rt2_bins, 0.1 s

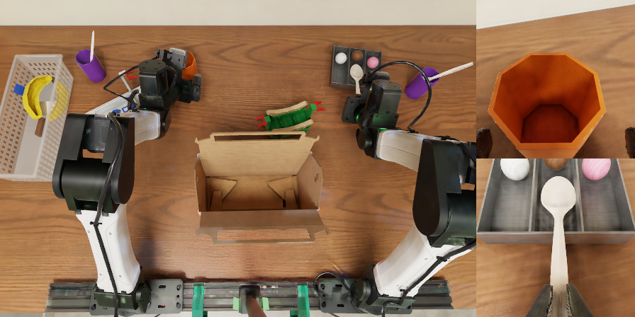R 485 -298 43, 76 -13 -64, -16 -99 1, 10. L 564 174 50, 84 -24 -48, -27 -96 1, 87. Camera 61 33 788, 33 -1 -94, 0 -100 1

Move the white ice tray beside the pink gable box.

0 128 128 128 128 128 128 255 119 128 135 128 128 130 11
